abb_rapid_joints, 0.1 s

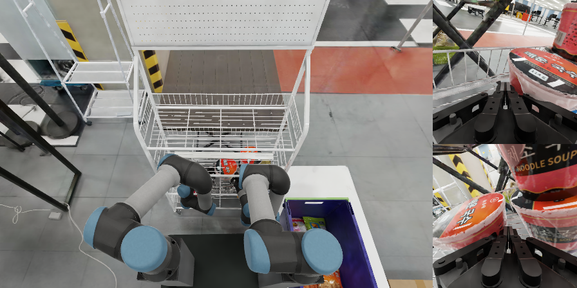R joints -181 34 67 -262 -76 15, 543 -69 450, 92 22 -32, 12 -94 -31, 1. L joints -202 31 60 -249 -108 -7, 588 70 449, 70 -62 -35, -58 -78 23, 1. Camera -112 37 1817, 54 2 -84, 1 -100 -1
T_ROB_R: MoveAbsJ [-181.4,33.7,67.3,-261.6,-76.0,14.6], vmax, fine, tool0;
T_ROB_R: g_MoveTo 1.2;
T_ROB_L: MoveAbsJ [-202.4,31.1,59.8,-249.4,-107.6,-7.3], vmax, fine, tool0;
T_ROB_L: g_MoveTo 1.3;

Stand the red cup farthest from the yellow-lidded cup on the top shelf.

T_ROB_R: MoveAbsJ [-178.1,32.4,70.0,-264.0,-78.5,12.7], vmax, fine, tool0;
T_ROB_R: g_MoveTo 0.0;
T_ROB_L: MoveAbsJ [-201.3,32.4,60.7,-254.1,-109.1,-9.3], vmax, fine, tool0;
T_ROB_L: g_MoveTo 0.6;
